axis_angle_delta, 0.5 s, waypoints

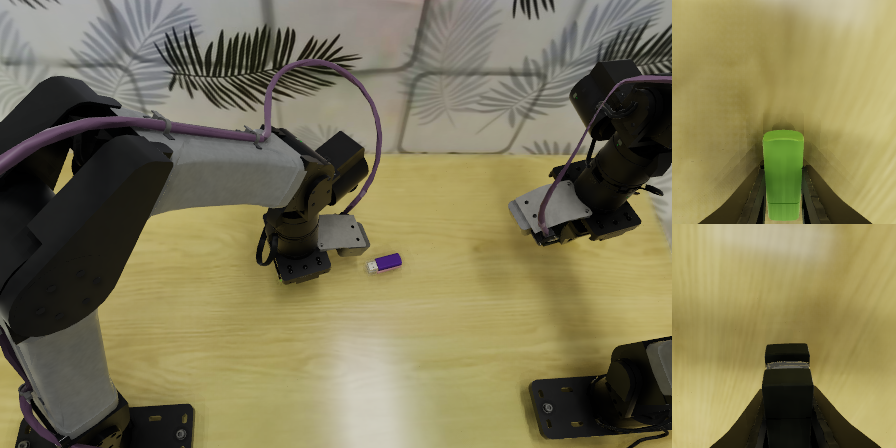R 218 -286 94, -2 0 -100, 97 23 -1, 18. L 217 81 16, 0 2 -100, -97 -26 0, 18. Camera -66 68 652, 48 -7 -87, -7 -100 4

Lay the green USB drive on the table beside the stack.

right rotation: -0.13 0.99 0.01 0.1; gripper: 0.5
left position: 0.0 0.0 0.0; rotation: -0.01 0.02 -1.00 0.3; gripper: 3.3
